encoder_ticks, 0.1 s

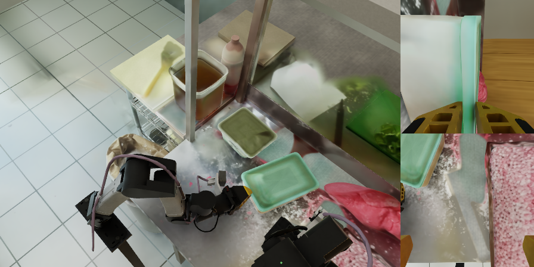R joints -13 76 98 -83 -6 -11, 277 -274 317, 51 0 -86, 0 -100 0, 94. L joints -45 124 40 76 -25 -93, 388 -56 72, 93 -34 -12, 11 -5 99, 10. Camera -11 -244 1056, 38 39 -84, 72 -70 0
1904,2912,3167,1108,1981,1923,94,1541,3463,2505,2915,1768,987,10

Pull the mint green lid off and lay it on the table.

1904,2912,3167,1108,1981,1923,94,1547,3504,2525,2978,1790,1003,0
